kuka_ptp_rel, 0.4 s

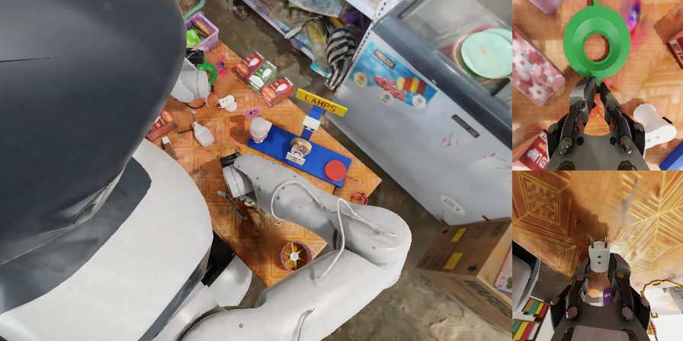R joints -2 -72 -34 -108 -7 29 57, 236 -45 45, 0 0 -100, 93 -38 0, 33. L joints 2 -46 44 -93 -93 37 41, 405 362 21, 35 35 -87, 72 -70 0, 6. Camera 128 -177 925, 20 19 -96, 71 -71 1

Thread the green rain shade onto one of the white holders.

R: PTP_REL {A1 2.85, A2 2.78, A3 3.56, A4 -4.80, A5 3.85, A6 5.74, A7 2.69}
R: GRIP(0.0)
L: GRIP(0.0)
